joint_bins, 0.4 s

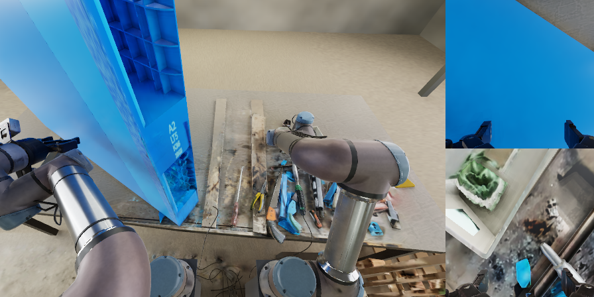R joints -93 -124 -97 -50 90 -138, 627 -368 59, 0 0 -100, -70 -72 0, 88. L joints 138 -99 113 -148 -128 34, 382 579 465, 83 -1 -56, 2 100 0, 87. Camera -63 33 990, 62 -1 -78, 1 -100 2

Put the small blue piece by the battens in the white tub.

129 126 125 133 128 116 137 128 128 128 128 128 128 255
